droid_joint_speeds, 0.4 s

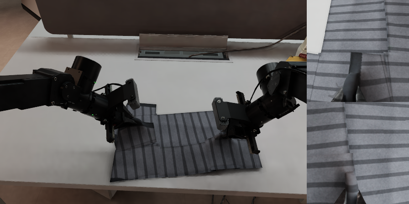R joints 3 115 89 -54 -31 -91, 409 -198 65, 10 51 -85, 99 6 15, 11. L joints -18 111 80 -23 32 52, 418 53 89, 25 -69 -68, -97 -20 -15, 11. Camera -33 -36 608, 71 5 -70, 7 -100 0

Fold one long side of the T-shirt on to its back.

[0.00, -0.01, -0.25, 0.24, 0.00, 0.00, 1.00, 0.01, 0.18, -0.21, 0.38, 0.01, 0.02, 1.00]
